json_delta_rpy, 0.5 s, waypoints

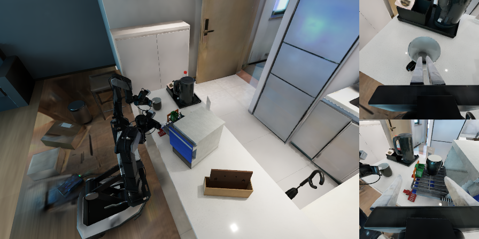R 273 -7 252, 84 51 -18, 52 -85 0, 101. L 313 378 104, 78 39 -48, 45 -89 2, 13. Camera 87 -825 1055, 27 66 -70, 93 -38 0

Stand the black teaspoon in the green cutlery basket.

{"right": {"position": {"x": 0.0, "y": -0.1, "z": 0.1}, "rotation": {"roll": 0.1, "pitch": 0.0, "yaw": 0.0}}, "left": {"position": {"x": 8.1, "y": -8.2, "z": 107.0}, "rotation": {"roll": 0.7, "pitch": 1.3, "yaw": -2.5}, "grip": 0.00}}
